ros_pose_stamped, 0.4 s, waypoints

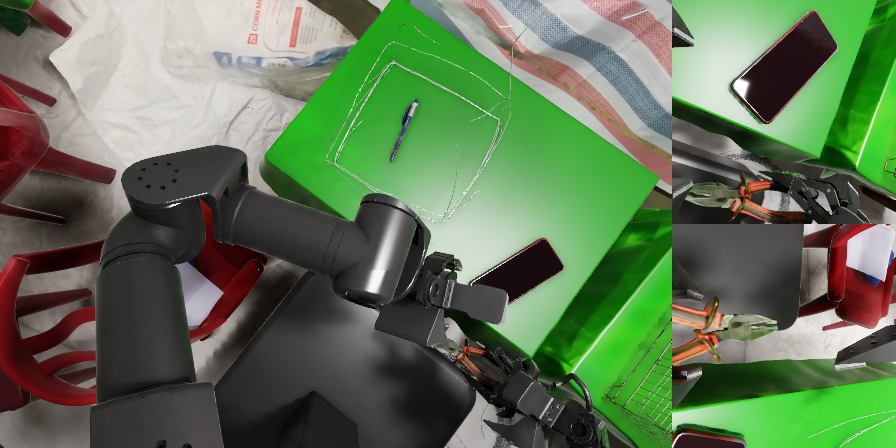R 220 -115 56, 5 65 -76, 100 -7 1, 48. L 296 -2 111, 16 -54 -82, -96 -29 0, 94. Camera 237 200 872, 9 6 -99, 51 -86 0
right_pose: {position: {x: 0.2195, y: -0.1153, z: 0.0563}, orientation: {x: -0.686, y: -0.640, z: -0.258, w: 0.233}}
right_gripper: {position: 0.0478}
left_pose: {position: {x: 0.2957, y: -0.0015, z: 0.1110}, orientation: {x: 0.766, y: -0.570, z: 0.237, w: 0.178}}
left_gripper: {position: 0.0939}

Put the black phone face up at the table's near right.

right_pose: {position: {x: 0.2429, y: -0.0771, z: 0.0805}, orientation: {x: -0.684, y: -0.642, z: -0.265, w: 0.224}}
right_gripper: {position: 0.0021}
left_pose: {position: {x: 0.2735, y: 0.0195, z: 0.1234}, orientation: {x: 0.724, y: -0.622, z: 0.227, w: 0.193}}
left_gripper: {position: 0.0946}
